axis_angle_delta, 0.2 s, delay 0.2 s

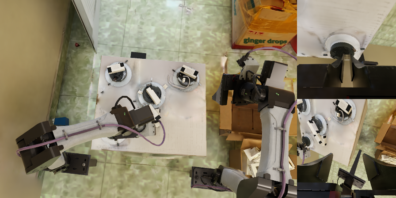R 293 -276 190, 39 42 -82, 24 -90 -35, 84. L 141 101 54, 0 1 -100, -99 -17 0, 15. Camera 31 -28 1037, 25 3 -97, 11 -99 0

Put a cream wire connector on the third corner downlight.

right position: 0.0 0.0 0.0; rotation: -0.10 0.99 0.07 0.1; gripper: 8.4
left position: -0.2 0.0 -0.6; rotation: -0.45 0.51 0.73 0.7; gripper: 0.0
